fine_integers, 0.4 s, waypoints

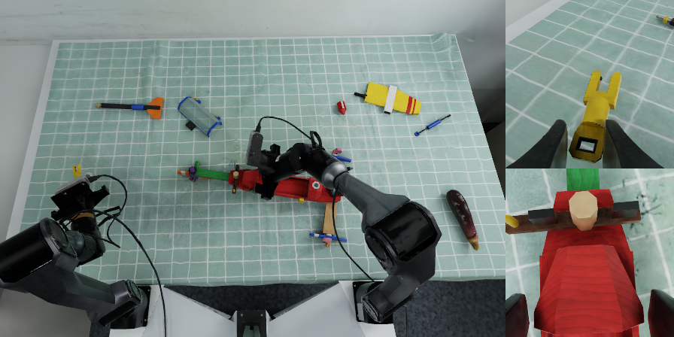R 306 -18 71, 9 48 -87, 98 -20 0, 66. L 295 460 64, 81 41 -41, 46 -88 4, 19. Camera 6 0 928, 36 -1 -93, -2 -100 0
30594,-1764,7093,-21423,-17475,-5541,6645,29548,45972,6416,-23863,-6259,-15582,1908

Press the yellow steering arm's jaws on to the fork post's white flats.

30585,-1676,6951,-21415,-17471,-5530,6721,31626,33862,7403,-24227,-4237,-15923,588
